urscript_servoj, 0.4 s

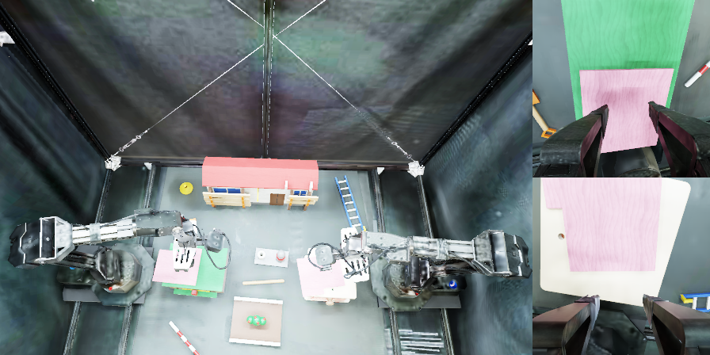R joints -8 -27 39 1 77 -16, 23 -262 164, 0 0 -100, 99 14 0, 38. L joints 16 -18 33 -13 75 18, 27 225 153, -21 -3 -98, -98 0 21, 39. Camera -216 4 1238, 43 -1 -90, 2 -100 2
servoj([-0.1396, -0.4761, 0.6782, 0.0161, 1.3472, -0.2715]) # right
rq_move(104) # right
servoj([0.2725, -0.3105, 0.5710, -0.2182, 1.3157, 0.3096]) # left
rq_move(102) # left

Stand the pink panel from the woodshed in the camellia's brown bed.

rq_move(105) # right
servoj([0.8549, -0.2376, 0.6454, -0.5476, 1.5465, 0.7117]) # left
rq_move(104) # left
